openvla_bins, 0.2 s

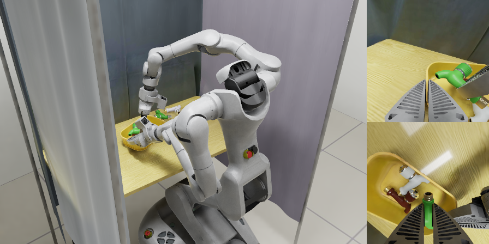R -212 43 1979, -21 85 48, 6 50 -86, 19. L -268 94 1943, -65 18 74, 57 -53 63, 4. Camera 1235, 0 -83 -56

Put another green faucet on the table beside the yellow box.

150 102 134 128 112 116 0 128 128 128 128 128 128 0
